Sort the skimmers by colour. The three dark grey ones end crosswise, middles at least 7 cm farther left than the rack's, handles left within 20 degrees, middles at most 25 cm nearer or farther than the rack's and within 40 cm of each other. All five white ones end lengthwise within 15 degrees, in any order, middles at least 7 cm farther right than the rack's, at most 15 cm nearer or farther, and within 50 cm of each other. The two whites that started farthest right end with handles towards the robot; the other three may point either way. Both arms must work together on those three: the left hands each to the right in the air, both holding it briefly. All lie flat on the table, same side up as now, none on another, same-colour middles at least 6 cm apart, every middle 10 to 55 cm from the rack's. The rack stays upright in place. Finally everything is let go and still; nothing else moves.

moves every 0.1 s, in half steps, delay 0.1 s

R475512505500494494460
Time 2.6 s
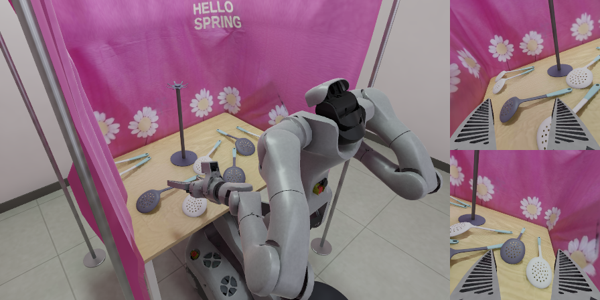C534 R561677546439537570563469571119e639641406 L459682459437539567578532554119e519616322

R448526511501486490460
R432526515501482490460e521600583
R429526516500480487469e516602595
R428524517502480486478
R450512515502486491500
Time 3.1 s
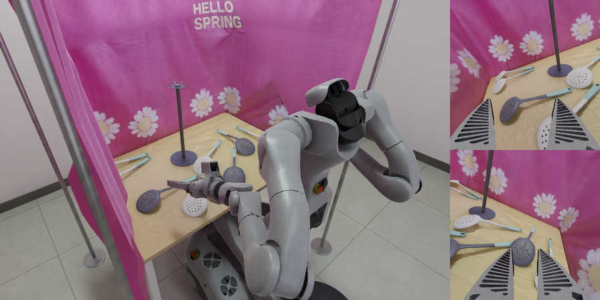C534 R548684548435544561550464579045e642657420 L459682459437539567578532554119e519616322

R451512514503486490500
R441524513503480484500
R435522515503480484500
R435518518504478483500
R432522518504476480500
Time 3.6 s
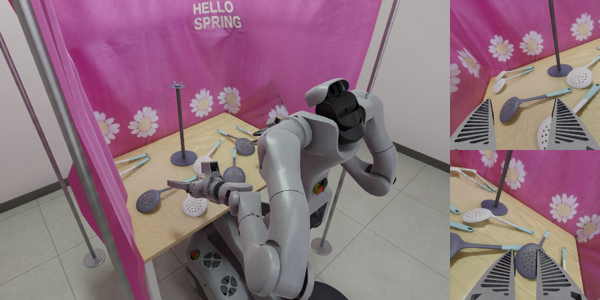C534 R534690551432552551531458585043e639672443 L459682459437539567578532554119e519616322

R449514520506482484500
R449510520506478484500
R439520513503472479500e467516632
R458508519504484485500
R459504523506482487500
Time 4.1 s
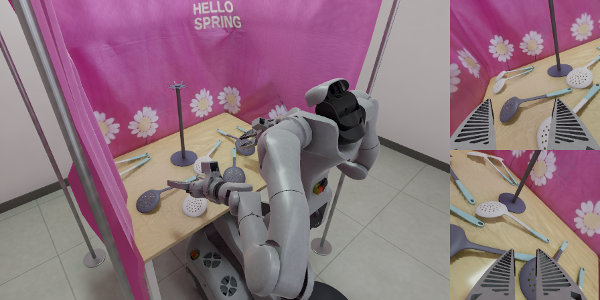C534 R520696552432563537506454588043e634679473 L459682459437539567578532554119e519616322

R448518511504472480500
R440516515505468475500e471474648
R442510519504468477500e468462649
R451504529507470477500
R450502525507468480500
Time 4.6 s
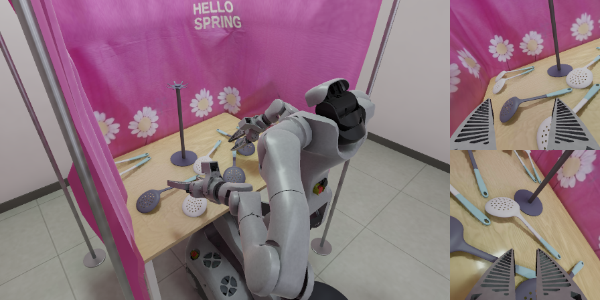C534 R507702553437575521475455585043e626675500 L459682459437539567578532554119e519616322

R449502520503466481500
R450504515503466481500e454440597
R453500515503464481500e455432596
R460492532504466483500
R458492522500466484500
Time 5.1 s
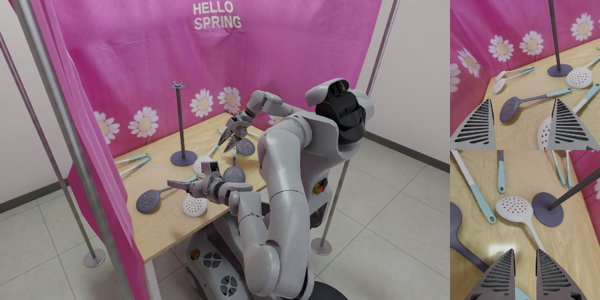C534 R496707554448585503441462572043e613662522 L459682459437539567578532554119e519616322

R456494512499464486500
R458488519499466489500
R460486516499468489500
R470486514498478493500e453438536
R474482515498482496500
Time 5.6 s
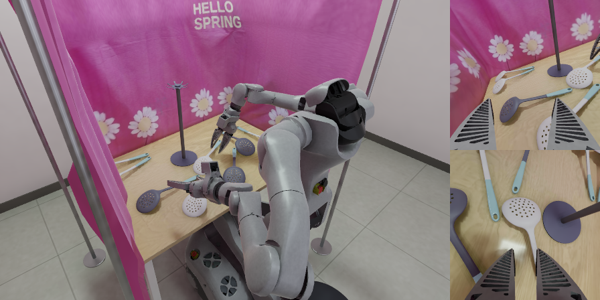C534 R488709554462591486418474551043e598648535 L459682459437539567578532554119e519616322

R477488512498482496500
R477494502498482496500
R482492503498486496500
R487492502500492497500
R489490504498492499500
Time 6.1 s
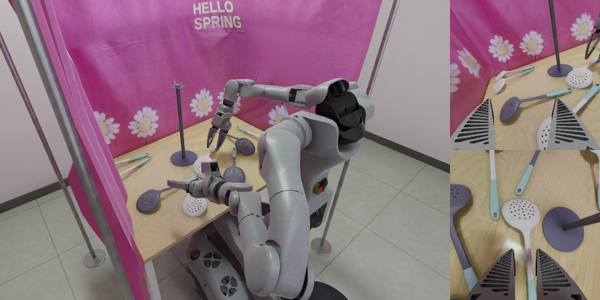C534 R484709555468593479411478540043e588638538 L459682459437539567578532554119e519616322

R491498498497490497500e474466506
R487496502497488497500e463462503
R481486507498488499500
R485488503500492500500
R493494496
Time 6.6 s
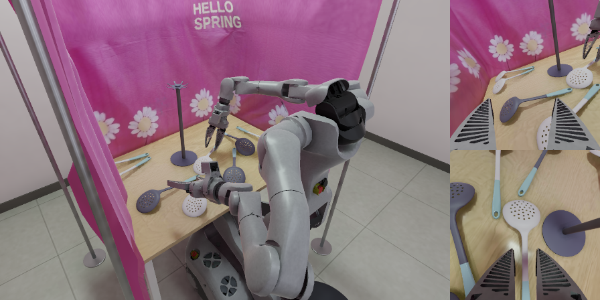C534 R482708555472593475407482533043e580632538 L459682459437539567578532554119e519616322

Re502492504
hold
R499496504
hold
hold
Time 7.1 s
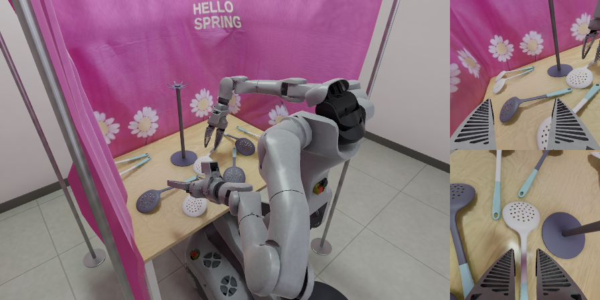C534 R481708555473593474407482532043e579630537 L459682459437539567578532554119e519616322

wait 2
R498520499
R497534497
R498536496500500497500
R500528497e490492497
R498522496e492490501
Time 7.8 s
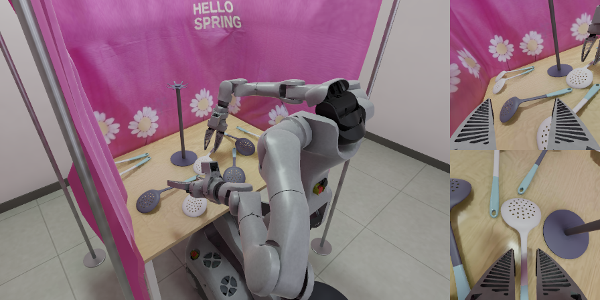C534 R481714555474593474407483532043e577631536 L459682459437539567578532554119e519616322

R493506505
R496510499
R498514496501498498500
R501514496e490492497
R500514497e491490498
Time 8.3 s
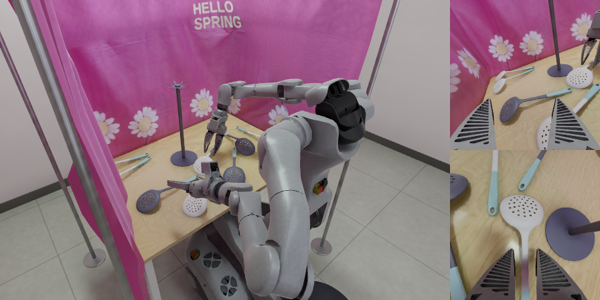C534 R481717555474593475407483532043e576631535 L459682459437539567578532554119e519616322

R493504502
R494504500
R497504497
R500504497
R500504497
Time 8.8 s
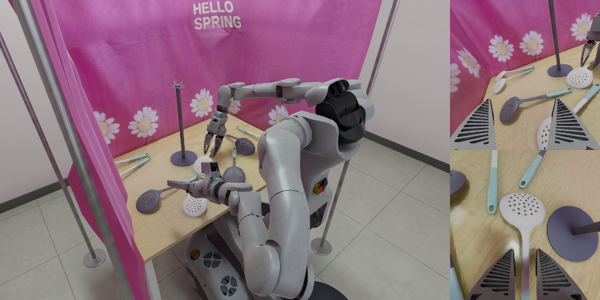C534 R480719555474593475407483531043e575630535 L459682459437539567578532554119e519616322

Re494492500
R501502498
R496494502
hold
hold
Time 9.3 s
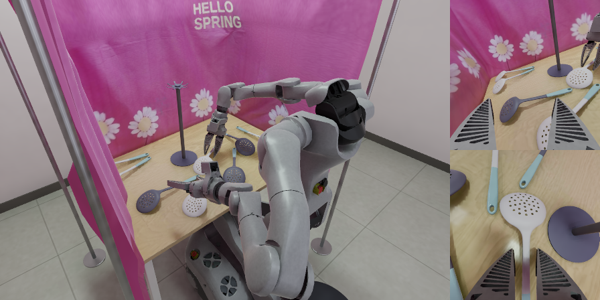C534 R480719555474593475407483531043e575630535 L459682459437539567578532554119e519616322

hold
R500500500498500499460
R502500501498500499460
R501500498500500500477
R501502498500500500487
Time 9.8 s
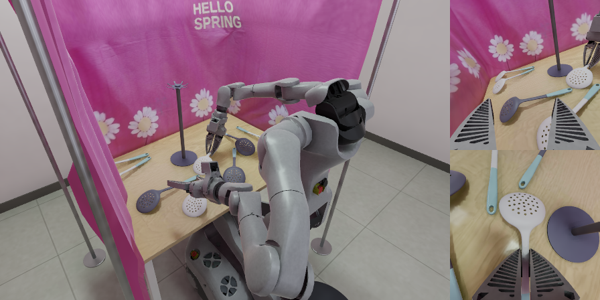C534 R480719555475593474407483531014e574630535 L459682459437539567578532554119e519616322

R502500501500500500487
R502500501500500500487
R501474498
R501450498
R497442503
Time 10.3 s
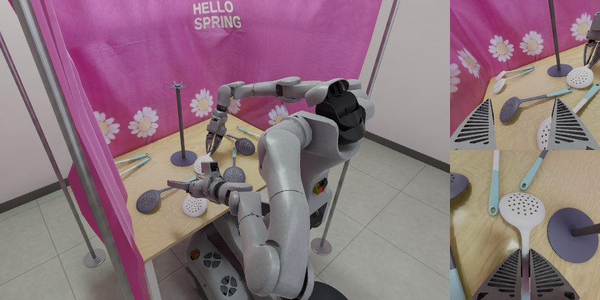C534 R481717554475593474406483531014e576628536 L459682459437539567578532554119e519616322

R496442505
R496464502
R496484502e500484506
R498496499e497490503
R497496503
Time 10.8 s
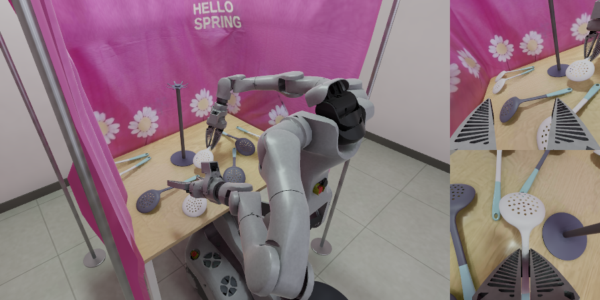C534 R481708554475593474406483531014e578624539 L459682459437539567578532554119e518616322

hold
hold
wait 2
R506498505500510497490 L495508525501500498460
R513498509502520494490 L491518550502502494460
R517498511504524495490 L486520566504504495460
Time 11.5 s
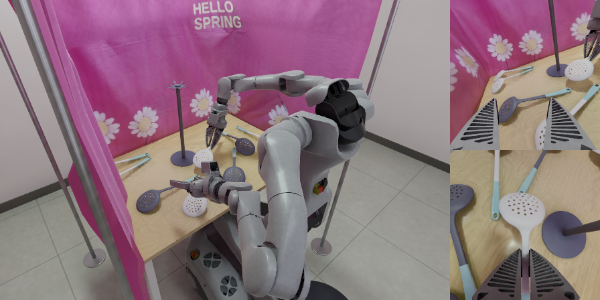C534 R481708555475594476408484535014e580623541 L459684462438540568579530554088e516620324

R521500513504526495490 L482516571504504495469
R524500515502526494490e530470520 L480516573503502497478
R522500514502526494490e527468518 L478512573503502497496
R516490519505526497490 L476512574503504497500
R520496514504526495490 L476514571503504497500
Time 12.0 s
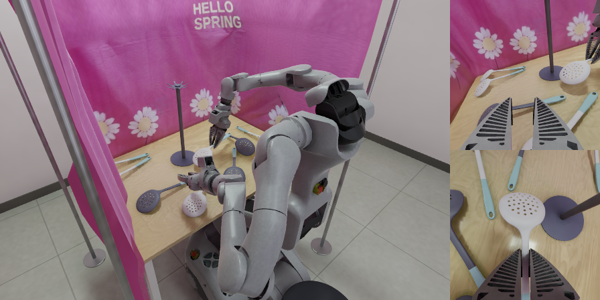C534 R485708558474595485417486555014e588618545 L457690479443543570582524552043e504638335

R524500512504526495490 L476516569500504497500
R524500512504526495490 L474516570497504497500
R525500511503526497490 L474514570497504497500
R519500511503526497490 L472514570495504496500
R515500510503526497490 L472516570494504495500
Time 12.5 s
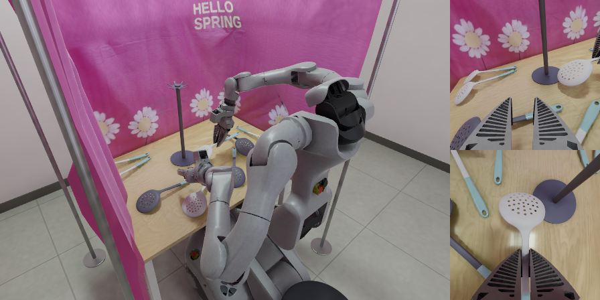C534 R490708562474596494431486571014e592616547 L454697496448547571585521548043e493651351

R515500507501526498490 L472514570494504498500
R513502506501526498490 L473516569488508498500
R513504506500528497490 L471520568484510497500
R512504502500526497490 L472514563484510497500
R509506502501530498490 L473514556480514496500
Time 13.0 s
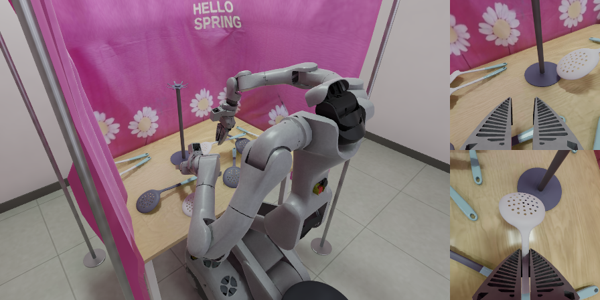C534 R492706565474597502450484585014e592617547 L449705511455558568589523539043e482656371

R506506502501534498490 L473516550473518498500e422456589
R507510501500536497490 L472508536472520499500e417434582
R503512500500538497490 L458496522472520505500
R504514498498532496490 L467496508472520502500
R505518491498526496490 L472496499472520502500
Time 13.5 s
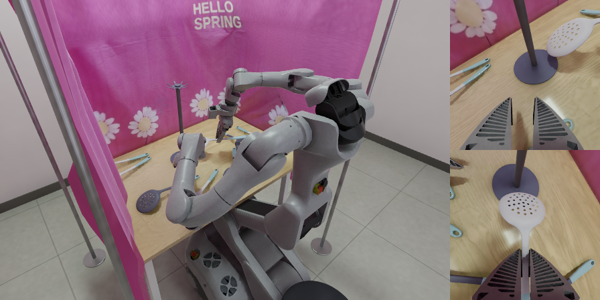C534 R491706568476596512479483596014e586622544 L446711519469575559595527516043e466645391

R496506502501524498490 L474492494472522502500e441394547
R490494512503526500490 L471488488472522502500e445380543
R488494511502528501490 L458472485476520503500
R488498508502530501490 L460470485479520503500
R483500504502534501490 L467474477477522502500
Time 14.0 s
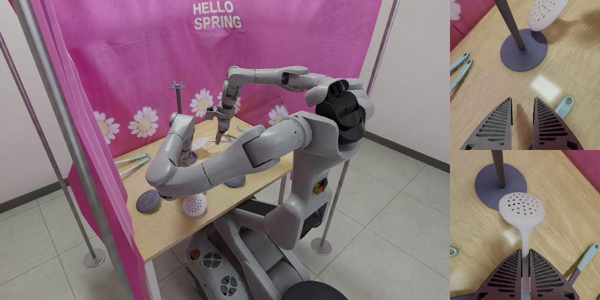C534 R489707568479596517503483598014e579619541 L444715515481589542596526488043e455622403

R482502500500534500490 L471474475477522502500e483392535
R480508499500534500490 L471468478479522500500e489392535
R477510496500536500490e464498475 L466458484482524500500
R473510495500538503490e470494480 L473462482482526500500
R467496508505538507490 L481468476481526497500
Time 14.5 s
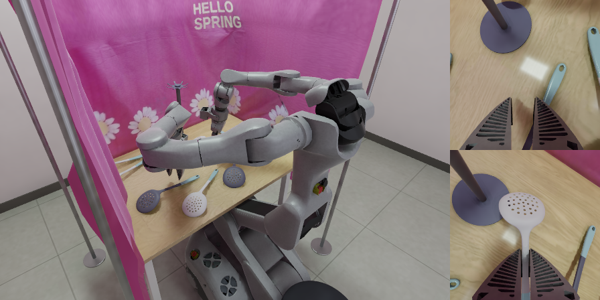C534 R484708568485596524534483592014e569621535 L441714503491597522591517462043e452600412

R469504505503538505490 L484472473481526494500
R473514498502538504490 L485474469481526494500
R470518495502538507490e474498475 L487476466481528494500
R471522494502534507490e479490482 L490480468484526494500
R478506507503522505490 L491484482490516497500
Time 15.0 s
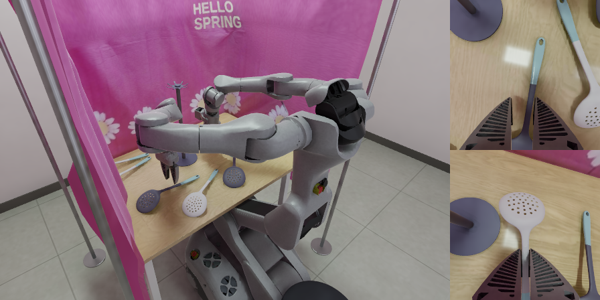C534 R478711569490595531564483575014e563622529 L439711492501600504579502439043e453589417

R483508504503512503490 L493488486493510496500
R493522499502510501490 L495494485493510496500e507476514
R494526495502508501490e492500491 L493494486494508498500e507474514
R497524500502508501490e494496495 L496486499497508500500
R490508502500506503490 L498492496498506499500
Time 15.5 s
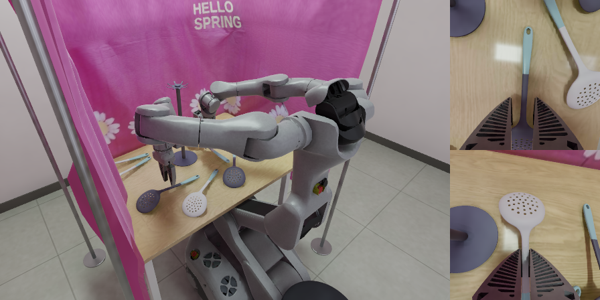C534 R475715570492594534572483567014e559622525 L438709488504600496573495432043e454584420

R493506502502504501490 L499498492497504497500
R497510497500504500490 L495498490496504499500e507484511
R498514499 L495498493e508480515
R500516497500504500490e494496495 L497490503500504500500
R501514498e497494500 L497492500498504499500
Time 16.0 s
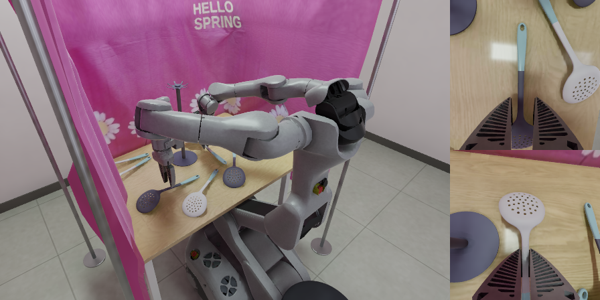C534 R474717570492594534575483564014e557623523 L438709485505600493570492430043e455581422

R493498502
R494496500
hold
hold
hold
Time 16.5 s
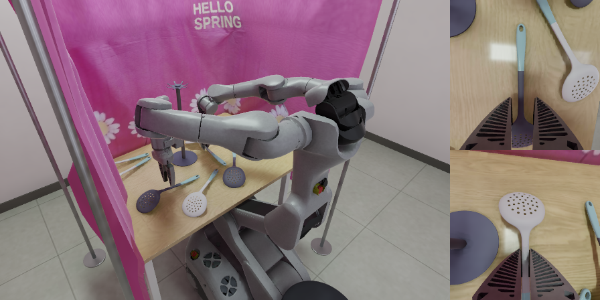C534 R473718570492593535576483563014e557622522 L438708485506600492570491429043e455581422

hold
hold
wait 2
R500500500500502500531 L497518500
R500500500500502500531 L496532499
R501502498500500500525 L497536497
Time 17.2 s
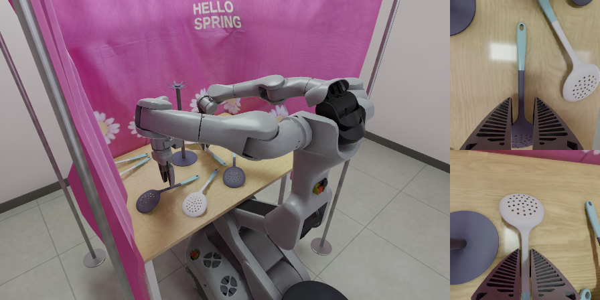C534 R473718570492593535576483563029e557622522 L438710485506600492570490429043e455581423

R501502498500500500505e504490508 L498530499499502502500
L497526500e504502517
R493492502 L498522499e505498515
L500510506
R503502503 L500508506
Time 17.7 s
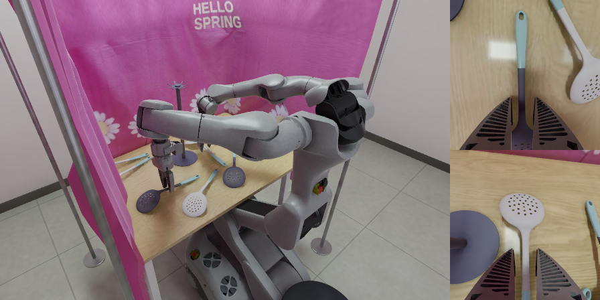C534 R473718570492593535576483563043e557621523 L437717484504599491569490428043e456584426

L503512503
L504514501
L504514501
Re499486504 L504510501
Re499488504 L504506501e504494508
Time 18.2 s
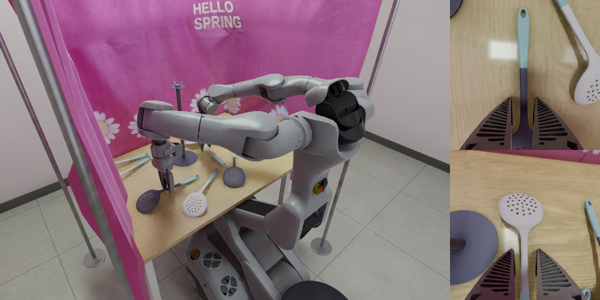C534 R474719570492594535576483562043e557621523 L436719485504600491569491428043e456584427

R493492502 L504504501e504492508
L501496508
R506506500 L502498507
R504504501 L503500503
L503500503
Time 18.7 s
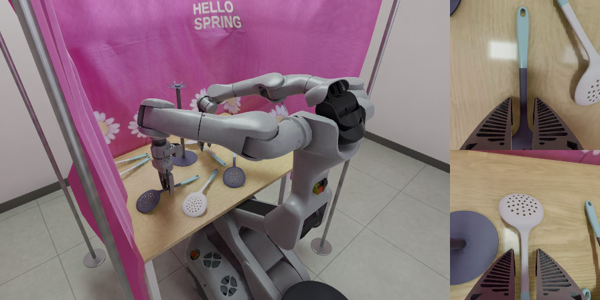C534 R473718570492593535576483563043e557619524 L436719484504600491569491428043e456584428

hold
hold
hold
hold
R501470496 L500500500500500500460
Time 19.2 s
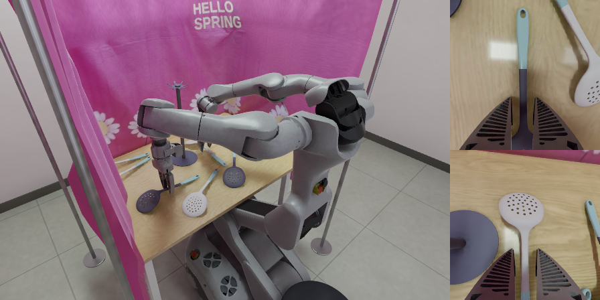C534 R473718570492593535576483562043e557618524 L437719485505600491569490428043e456584428

R503442490 L500500500500500500460
R499432492 L500500500500500500477
R499420492 L500454500500500500487
R500406487 L502408501500500500487
R500436494 L499430502502500501487
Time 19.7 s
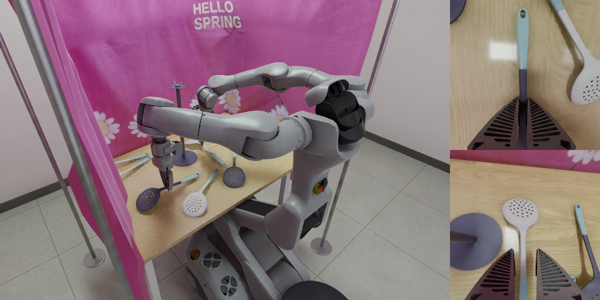C534 R474705567493594534576483563043e560610530 L437714485505600491569490428014e456582427

R498472506 L496476499
R500496503 L498500493
L498500496
L498500496
hold
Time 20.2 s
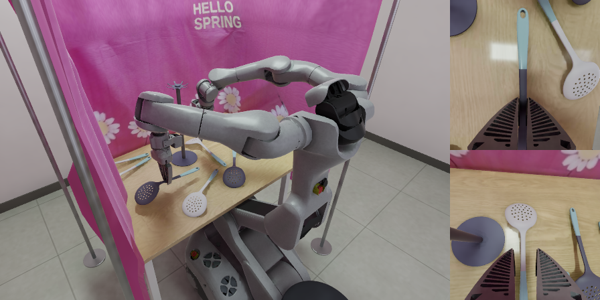C534 R474699566492593535576484563043e561604531 L437708485505600492569491428014e457577424

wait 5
L496500502500510500490
L490500505502520501490
L487500510503530503490
L484500513505536504490
L484500513503538503490
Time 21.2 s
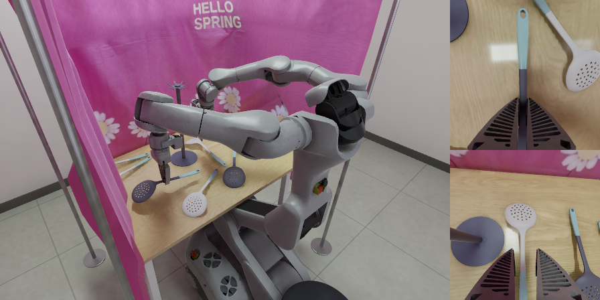C534 R474699567492593535576483563043e561604531 L434708486501600493556493418014e457577424

L484498513503540503490e505488504
L481498513503540503490e506488505
Re500488500 L479494522505540504490
Re498486499 L480498517505540504490
R494494500 L483500514505540504490
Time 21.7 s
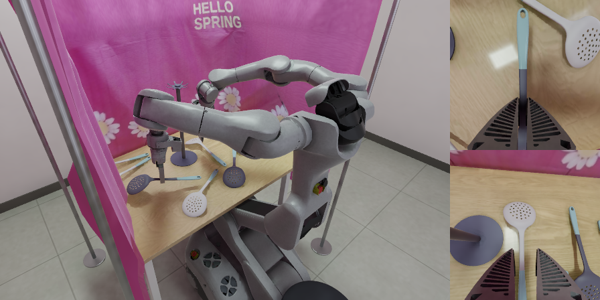C534 R475699567492593535576483562043e561603531 L430709489496600495524496403014e457576425

L483498514503538505490
L481498513502538504490e507494514
L483500514502540504490e507496516
L482496519500540506490
L486498514499540504490
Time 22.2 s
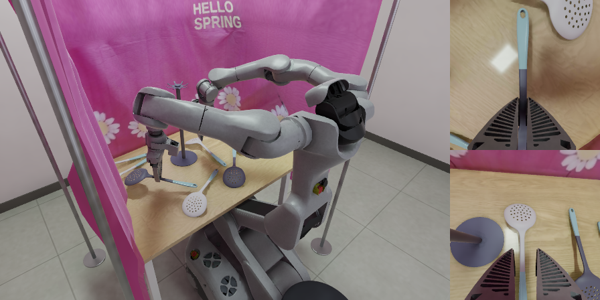C534 R474699567492593535576483562043e561603531 L424709492490600499489498401014e458575426

L485500511499540504490
L487502510497540503490
L489502509497540503490
L491502511499540502490
L491500511499538502490
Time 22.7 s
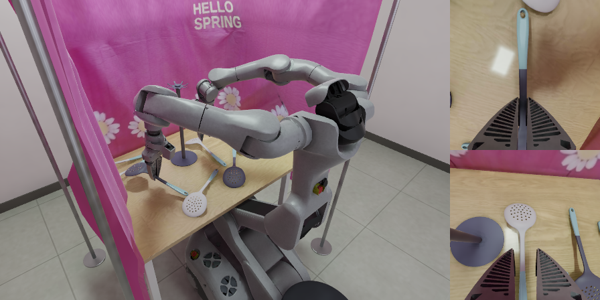C534 R474699567492593535576483562043e561602531 L420708494486599502455496411014e459576430

L491500511496538502490
L492500512496540502490
L495502512496540502490e503514518
L497502510494538500490e503514515
L497506503494538498490
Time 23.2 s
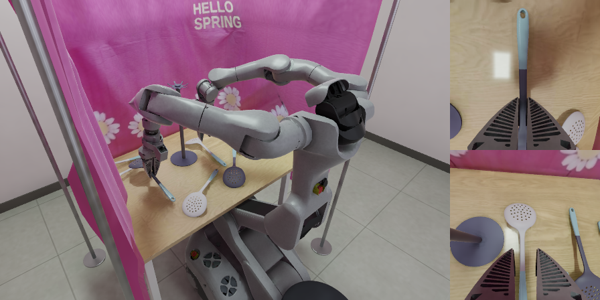C534 R474699567492593535576483562043e561602531 L416708497484599505426491433014e461577435

L497504503496538499490
L498502506496538499490
L499500510496538499490
L501500508496538499490
L501500508496538499490
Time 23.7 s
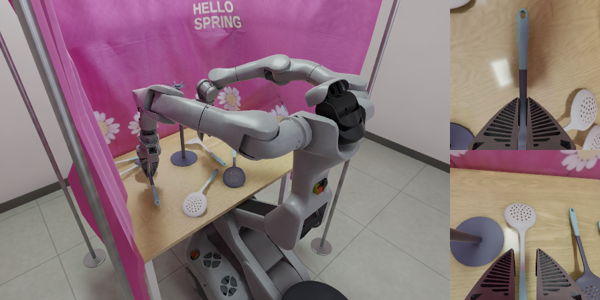C534 R474699567492593535576483562043e562602532 L413708499485599506408488463014e463579439

R511506512499498502500 L501498508496540499490e516488521
R522512524497498503500 L500496513496540499490e517488520
R542516543499500504500 L499490520497540500490
R554516548499500504500 L501496514497538497490
R537508534 L502498510498522499490
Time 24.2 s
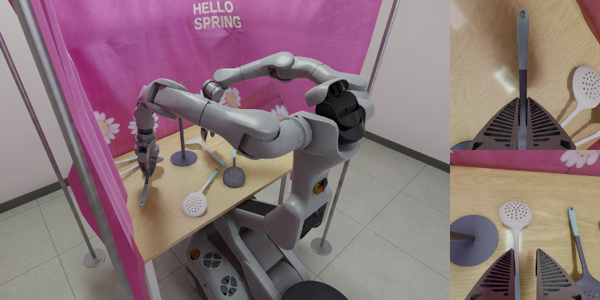C534 R479702571489594533576486564043e567601537 L412708500488599506401488498014e465577442

R538506535500502503500 L501498511498524499490
R550510540 L498500509498534499490
R538506532 L502498510498524499490
R538502530500502503500 L502498510498524499490
R551506536 L496502507498532499490
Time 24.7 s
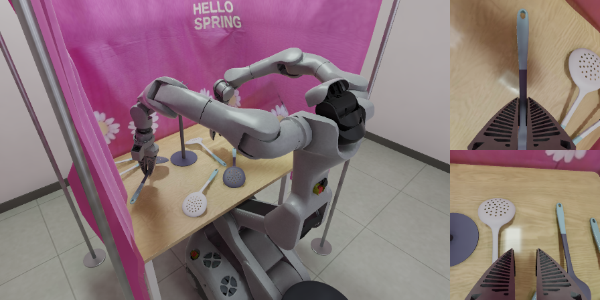C534 R489704578488594532576488563043e578599543 L412708501490599507403489521014e466576443

R541502532 L496500507500522500490
R539500528 L498502509500522500490
R552504534502502501500e545480515 L496506507498534499490
R541502529e532480509 L499506507498524499490
R529494527 L498508506498520499490
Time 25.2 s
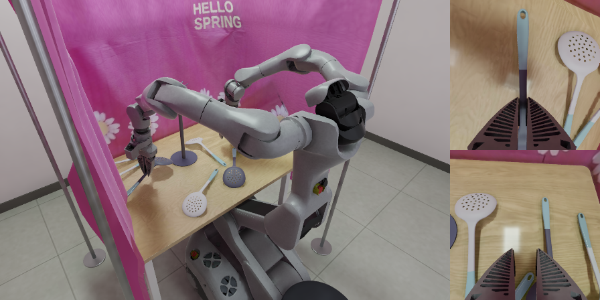C534 R501706585488594532577488563043e589596547 L410709503492599508411489545014e466578444

R536498525502502501500 L497512503498524499490
R542502528 L497514503498522499490
R523498517 L500510503498512499490
R520498514 L499516502500510500490
R520500514503502500500 L499522502500512500490
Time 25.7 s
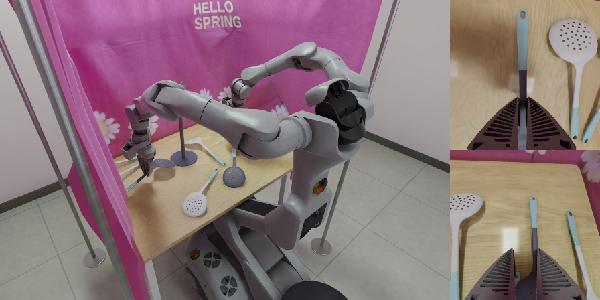C534 R508706589487594533578489561043e595594549 L410711503494599508420490559014e466581445

R521500515 L497522500500510500490
R517498514e508486499 L497520500498508499490
R515498513e506484500 L500516500498506499490
R506494508 L500514500500504500490
R506498505 L500512500500504500490
